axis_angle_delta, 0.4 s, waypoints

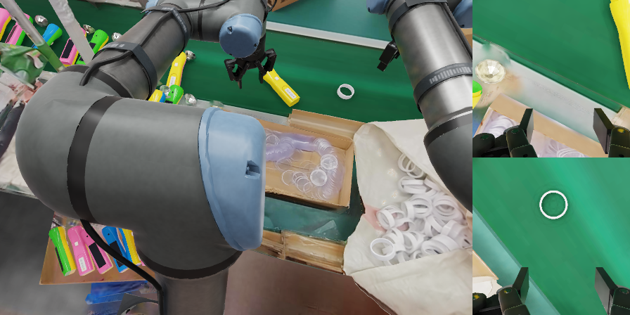R 812 -250 179, 0 0 -100, 82 -57 0, 64. L 694 131 134, -1 -6 -100, 45 -89 4, 59. Camera 147 68 768, 42 8 -90, 20 -98 1

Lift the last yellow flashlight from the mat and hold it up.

right rotation: -0.97 0.02 0.22 0.5; gripper: 6.4
left position: -6.6 10.7 -0.6; rotation: -0.56 0.12 -0.82 22.1
